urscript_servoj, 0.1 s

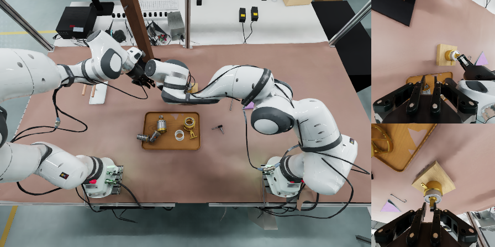R joints 49 54 17 -57 -45 95 -65, 502 24 160, 38 -41 -83, 68 73 -4, 23. L joints -28 -3 -1 -136 -32 141 -6, 446 221 225, 0 -40 -92, 1 -92 40, 28. Camera -53 17 935, 35 1 -94, -1 -100 -1
servoj([0.8539, 0.9440, 0.2977, -1.0019, -0.7917, 1.6599, -1.1359]) # right
rq_move(188) # right
servoj([-0.4805, -0.0591, -0.0235, -2.3716, -0.5502, 2.4533, -0.1081]) # left
rq_move(174) # left

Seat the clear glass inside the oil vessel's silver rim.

servoj([0.8520, 0.9384, 0.2963, -0.9985, -0.7975, 1.6616, -1.1419]) # right
rq_move(190) # right
